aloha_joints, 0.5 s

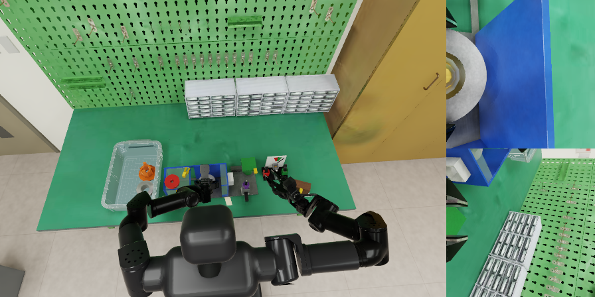R joints -3 -98 54 -121 -57 -31 -13, 423 -299 294, 84 48 -25, 53 -83 18, 34. L joints -54 22 -95 -83 102 4 59, 523 17 66, 65 -2 -76, -4 -100 0, 99. Camera -109 -39 1425, 53 -3 -85, -8 -100 -1
[-0.947, 0.389, -1.661, -1.447, 1.784, 0.069, 1.028, 0.94, -0.057, -1.705, 0.944, -2.112, -0.987, -0.536, -0.219, 0.32]

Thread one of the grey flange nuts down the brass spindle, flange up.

[-0.943, 0.385, -1.663, -1.435, 1.785, 0.067, 1.020, 1.00, -0.057, -1.705, 0.944, -2.112, -0.987, -0.536, -0.219, 0.32]
